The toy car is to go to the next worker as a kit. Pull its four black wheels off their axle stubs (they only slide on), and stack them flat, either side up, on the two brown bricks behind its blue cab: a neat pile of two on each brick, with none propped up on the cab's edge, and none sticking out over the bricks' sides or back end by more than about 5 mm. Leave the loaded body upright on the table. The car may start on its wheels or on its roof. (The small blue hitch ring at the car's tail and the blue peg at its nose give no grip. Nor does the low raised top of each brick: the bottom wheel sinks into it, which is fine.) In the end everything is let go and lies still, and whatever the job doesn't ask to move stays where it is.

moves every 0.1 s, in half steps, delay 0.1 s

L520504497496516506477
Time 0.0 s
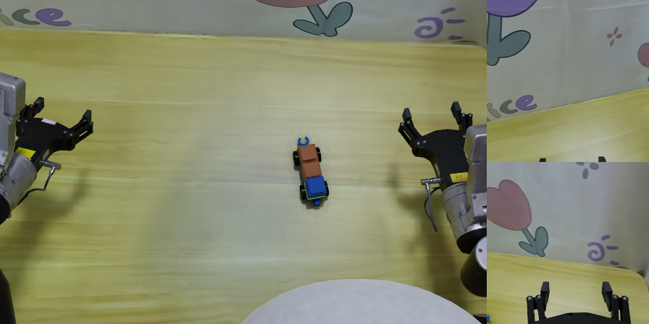C573 R569735339487526596599500513070e582727197 L430731340523556580596501471069e422722216

L540510497491530513477
L562514496486550523484
L581518496482564529500
L579518496480566533500
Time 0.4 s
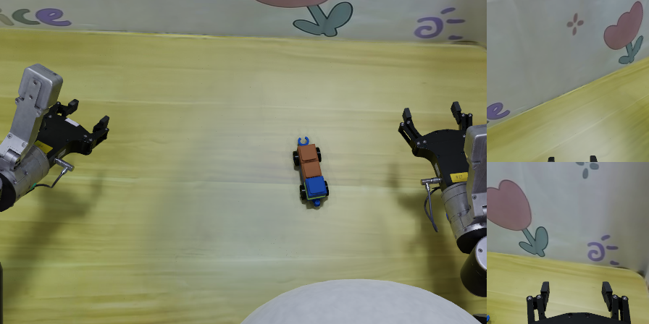C573 R569735339487526596599500513070e582727197 L442734339538565566584506446047e411715222

L578516498482566533500
L578514498482566531500
L580512500482568531500
L582508504486568531500e515432629
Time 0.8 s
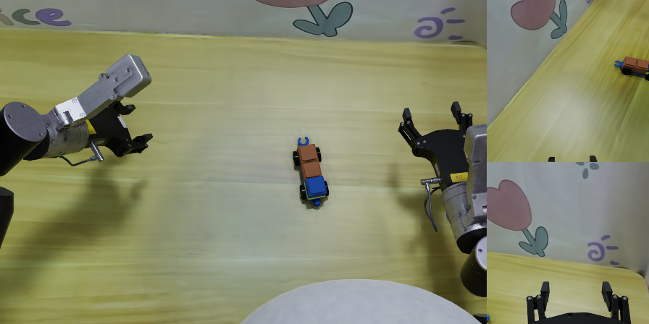C573 R569735339487526596599500513070e582727197 L459740336547582532545509411046e401700243

L588508504488568529500e533430629
L586510502494570528500
L590510502498572526500
L590512500504572526500
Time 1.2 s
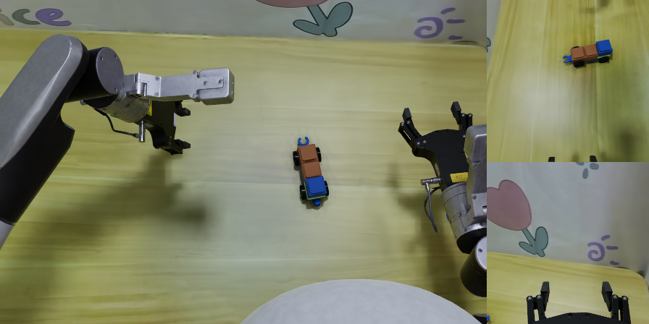C573 R569735339487526596599500513070e582727197 L477743335538593503494505400046e408686268

L588512502508572525500
L592514498511572521500
L590516500515574519500
L592518496515574517500
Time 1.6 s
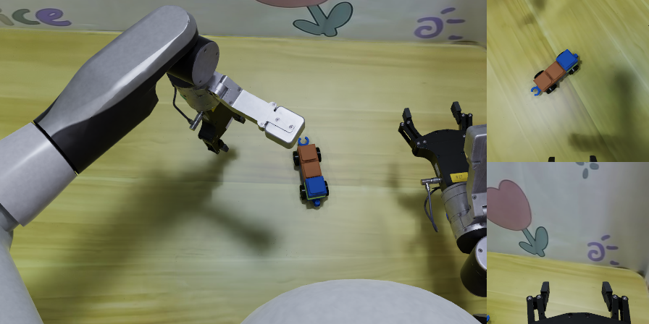C573 R569735339487526596599500513070e582727197 L496747334521598493443506418046e425674285

L592518496513572515500
L595518495513574515500e612468530
L592518496515572517500e617466522
L572510499513558515500
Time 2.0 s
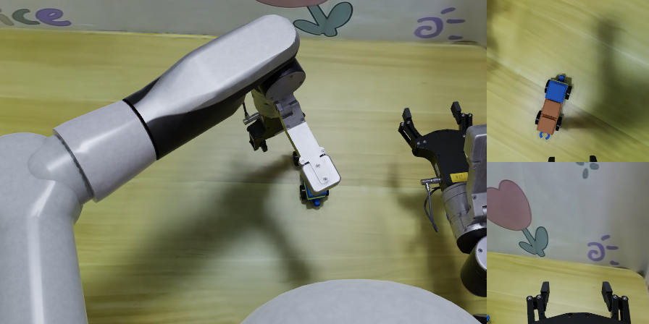C573 R569735339487526596599500513070e582727197 L514751333507600495408504460046e446670292

L556508498509542511500
L528506500506520504500
L510502499502506500500e514486501
Le504486502
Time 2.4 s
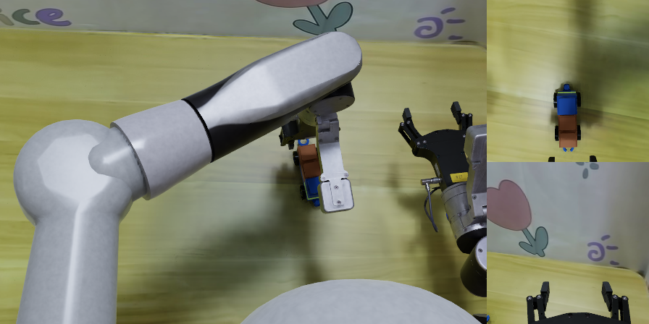C573 R569735339487526596599500513070e582727197 L524753333501600500401501484046e459667293

L496498504
hold
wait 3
L507510480
L515520461
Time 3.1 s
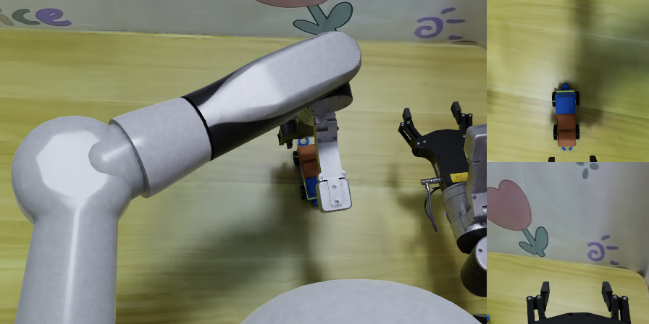C573 R569735339487526596599500513070e582727197 L524753332500600500401500484046e459666293

L515524453
L511526455498498502500e506488500
L506532474e512488501
L498534498
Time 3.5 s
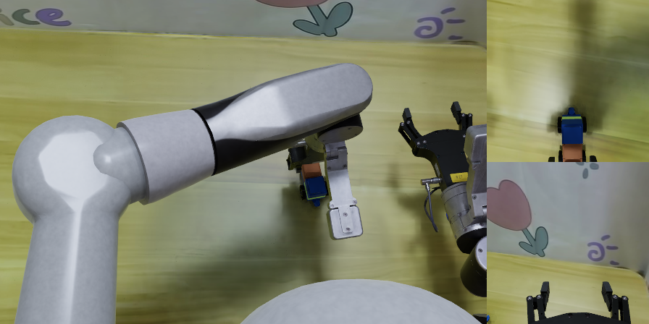C573 R569735339487526596599500513070e582727197 L527758324501600499401500483046e459666293

L496540502
L496544498
L498534498
L498524498
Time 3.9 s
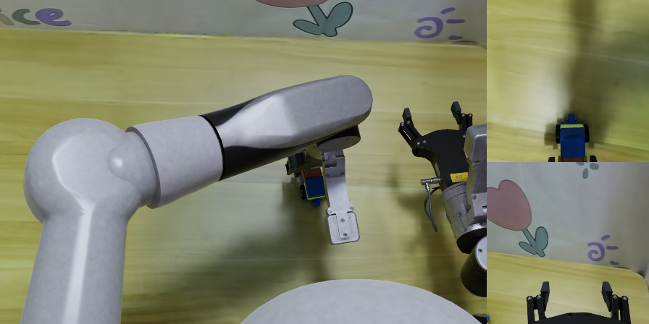C573 R569735339487526596599500513070e582727197 L527765324500600500401500483046e462668293

L500514500500500500495
L498506500500500500495
L498502500500500500492
L498502500500500500492
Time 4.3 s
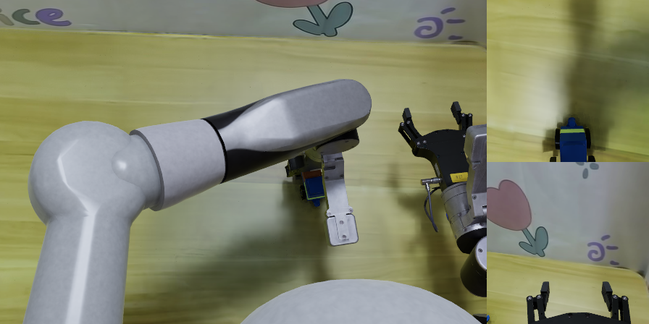C573 R569735339487526596599500513070e582727197 L527767324500600500401500484043e462669292

L498502502500500500492
L498502502500500500492
L498502500500500500492
L498502500500500500492
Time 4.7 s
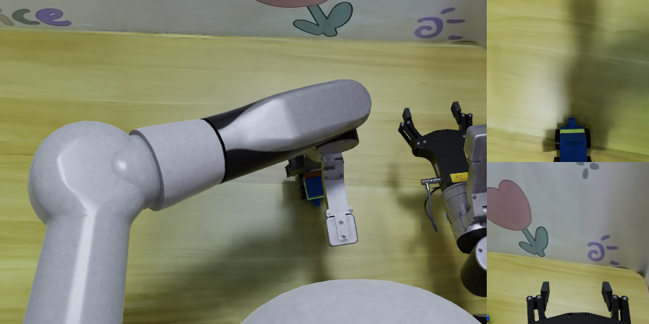C573 R569735339487526596599500513070e582727197 L527767324500600500401500484031e462669292

L498502500500500500492e504492500
L498502500500500500495e504492500
L498502500502500502495
L498502500500500502506
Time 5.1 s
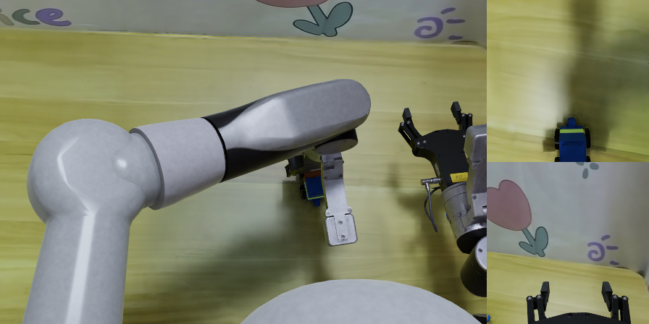C573 R569735339487526596599500513070e582727197 L527767324501600500401500484030e462668293

hold
hold
hold
hold
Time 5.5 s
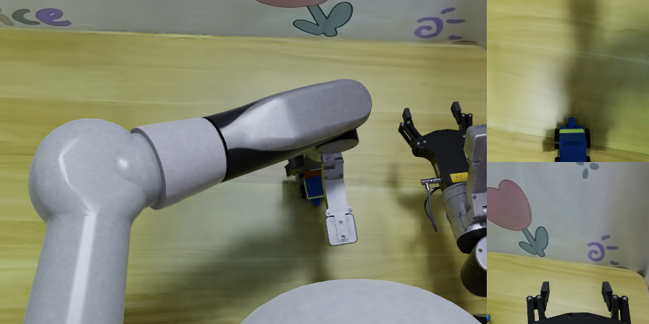C573 R569735339487526596599500513070e582727196 L527767324500600500401500484030e462668293

R476504492507496488469 L496474500
R453510485512492475469 L492444499500504500500
R424524473515484463479 L455440511502532498500
R406526465521482453495 L417452516502558498500
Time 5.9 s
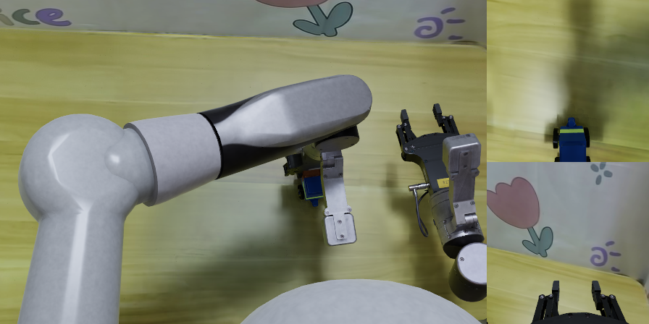C573 R563735337487521597598486516041e583726195 L525761323500600499400500490030e459665293

R399532461521480451500 L388468518502564500500
R396532463521480451500 L387474516502568500500
R398528465521480451500 L387478514500568500500
R396528465521480451500 L387478514500568500500
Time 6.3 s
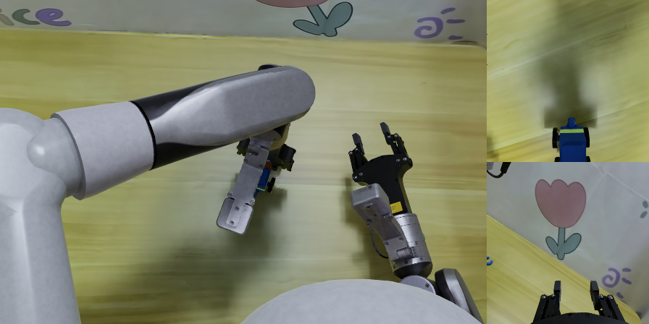C573 R544740330480510597583448522039e587724193 L504756325500600500408500540030e442657292

R400524465523480452500 L389478512500568500500
R400524465523480452500 L393476509498566498500
R400524467524482450500 L410482504498554498500
R400524467523482452500 L409482506500552500500e454448475
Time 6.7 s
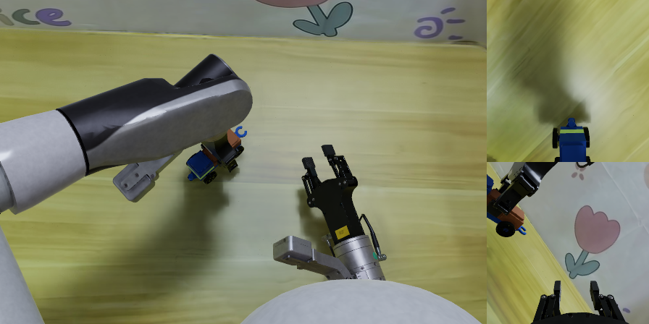C573 R523745323469502595554418519039e589726197 L485753328501600501435500576030e426656288

R400522467523480452500 L434486501500534502500e475448484
R400522469523480452500 L462488499500518504500e495458492
R400522475523482452500 L488490503
R397520483523482454500 L502494504
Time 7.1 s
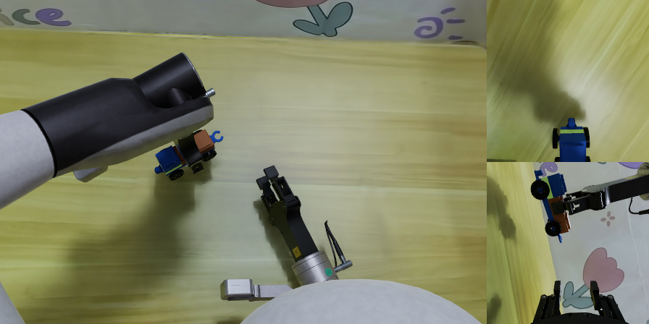C573 R503750316456500590517402508039e587728203 L475751328499600500450500587030e422649285

R423510511514488473500 L502498502
R453500539505496492500 L504498502e520466503
R478496531 L502496502e520466503
R491496509 L495492510
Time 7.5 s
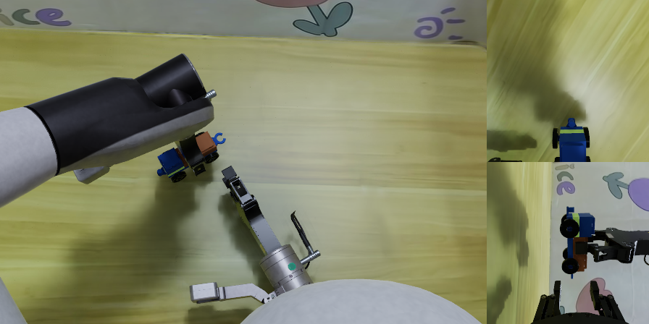C573 R490752319451500587500400501039e582731211 L475751328500600499450501587030e423647285

L500496504
L502498502
L502496502
L502496502
L502498502
L502498502
L502496502
L502496502
L502498502
L502498502
L502496502
L502496502
L502498502
L502498502
L502496502
L502496502
L502498502
L502498502
L502496502
L502496502
L502498502
L502498502
L502496502
R485506511 L502496502
R473512520 L502498502
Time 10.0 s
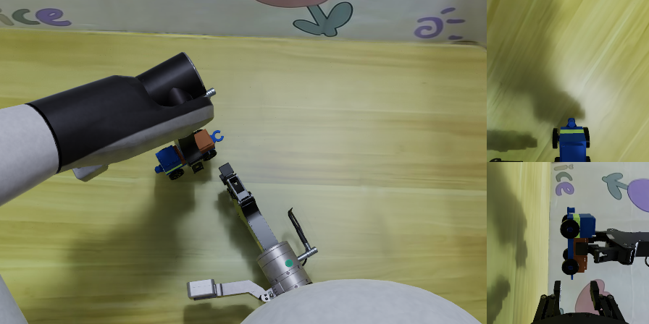C573 R489752320451500587500400501039e580731213 L475751328499600500450500587030e424645285

R468502534 L502498502
R473496540 L502498502
R482494535 L502498502
R488494525 L502498502
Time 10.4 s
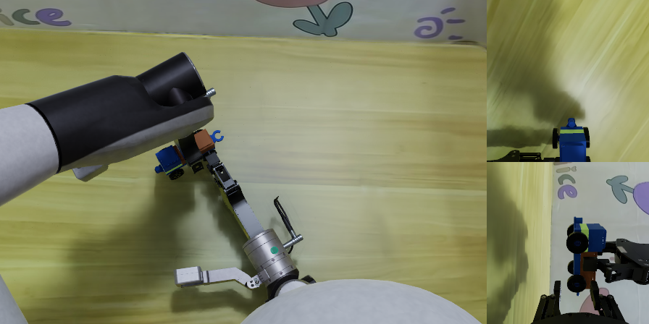C573 R483754325450500587500400500039e575732218 L475751328499600500450500587030e424645285

R495496514500502500479e500500522
R499496508502502500479e505500516
R500498504502500498487
R502500502500500500494
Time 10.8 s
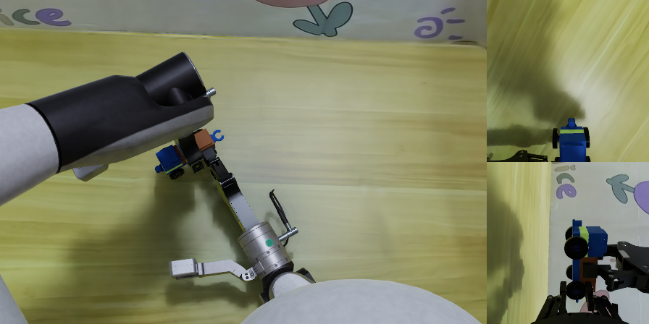C573 R482753328451500587500400500024e575732221 L475751328500600500450499587030e424645285

R502498502500500500494
R502498502500500500494
R509498489500500500504
R516498475
R535504452492500495500
R554506440484502493500
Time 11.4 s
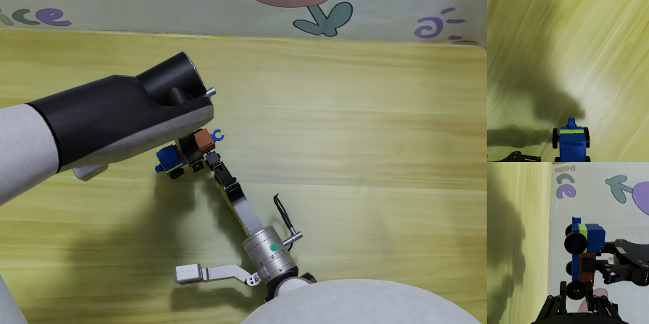C573 R485753324450501587499400501024e578732219 L475751328500600500451499587030e424645285

R565514464469502484500
R565518493454500475500
R569504513454500473500
R567498515456500473500
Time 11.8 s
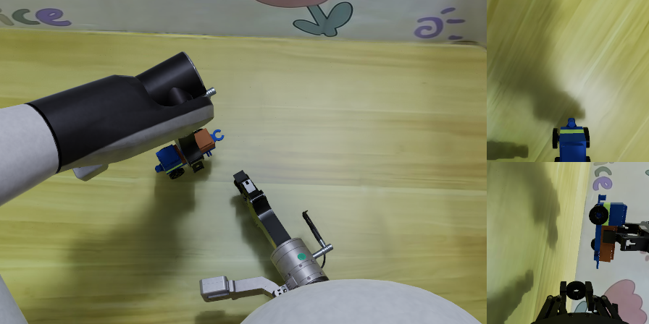C573 R497758318453532582484405528024e590729215 L475751328500600500451499587030e424645285

R567498517454502473500
R567496519456500473500
R565494523456500475500e510490587
R566496525456502473500
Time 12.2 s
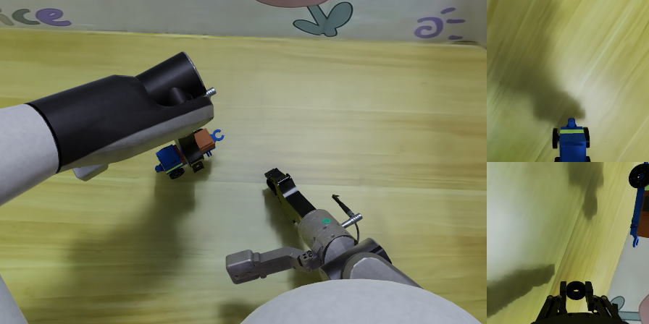C573 R511762318463570562466428560024e595727227 L475751328500600500451499587030e424645285

R566496527458502473500
R562498524456500473500
R562498524454500473500e584346700
R591494543460500463500
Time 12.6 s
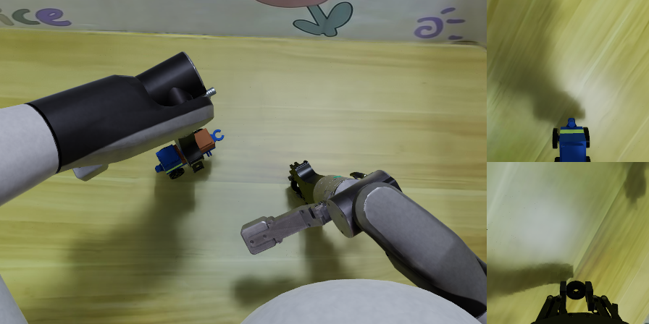C573 R521766317477593529455463581024e598717251 L475751328500600500451499587030e424645285

R589498542460502463500
R579504542464502467500
R542518529481500483500
R515530521498500494500
